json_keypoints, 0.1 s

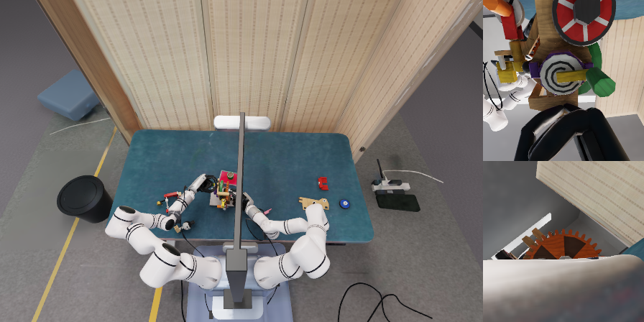R 408 42 143, 57 67 48, 70 -7 -71, 25, tips -24 96 120, -43 116 146, -35 73 84, -48 74 69, -61 80 56. L 415 99 193, -7 -99 8, 100 -6 5, 0, tips 21 96 104, 51 105 132, 44 73 82, 57 75 69, 70 80 55. Camera -156 -2 1303, 54 -1 -84, -1 -100 1
{"right": {"points": [339.9, -38.6, 85.0, 392.3, 43.2, 158.9, 423.4, 39.9, 127.0], "thumb": [-24.1, 96.1, 120.3], "index": [-42.6, 115.8, 145.6], "middle": [-34.9, 73.5, 83.9], "ring": [-47.6, 74.4, 69.1], "little": [-61.5, 80.5, 55.8]}, "left": {"points": [422.9, 218.8, 184.2, 425.0, 98.7, 193.9, 405.0, 100.0, 192.8], "thumb": [21.4, 96.0, 103.7], "index": [51.0, 104.8, 131.8], "middle": [44.5, 73.2, 82.3], "ring": [57.3, 75.1, 68.6], "little": [69.9, 80.4, 54.5]}}

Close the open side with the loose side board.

{"right": {"points": [338.3, -40.6, 83.4, 387.1, 41.6, 161.3, 426.2, 37.5, 120.5], "thumb": [-24.5, 95.3, 121.5], "index": [-42.7, 117.4, 146.0]}, "left": {"points": [423.1, 219.0, 184.2, 425.0, 99.0, 193.7, 405.1, 100.3, 192.7], "thumb": [21.6, 95.9, 104.2], "index": [50.9, 104.1, 131.5]}}
